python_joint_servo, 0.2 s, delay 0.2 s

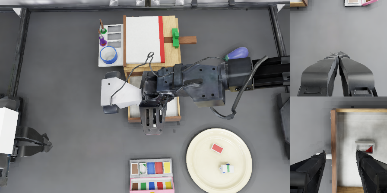R joints -4 23 4 2 53 -6, 33 8 78, -1 19 -98, 100 1 -1, 39. L joints -26 -39 49 18 50 -33, -65 211 207, 0 -57 -82, -100 0 0, 0. Camera -116 8 679, 30 1 -95, -1 -100 -1
right.servo_j([-0.075, 0.394, 0.063, 0.031, 0.932, -0.101])
right.gripper.move(0.039)
left.servo_j([-0.453, -0.687, 0.852, 0.321, 0.868, -0.583])
left.gripper.move(0.000)

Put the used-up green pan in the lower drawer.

right.servo_j([0.064, 0.413, 0.023, 0.003, 0.943, 0.034])
right.gripper.move(0.038)
